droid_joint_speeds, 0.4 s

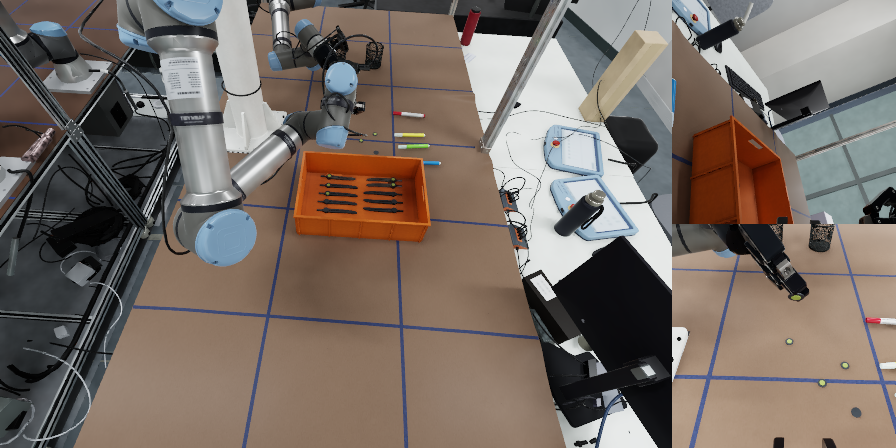R joints 47 -80 120 -49 135 -9, 382 -210 289, 2 61 -79, 100 -1 1, 31. L joints -13 -116 -98 -174 -64 -83, 386 -9 267, 59 -79 -19, -22 -38 90, 20. Camera 394 -1140 1009, -1 56 -83, 100 6 3

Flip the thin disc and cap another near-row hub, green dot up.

[-0.24, 0.42, -0.88, 1.70, -0.59, 0.94, 0.65, -0.07, -0.13, 0.03, -0.17, 0.02, -0.56, 1.00]
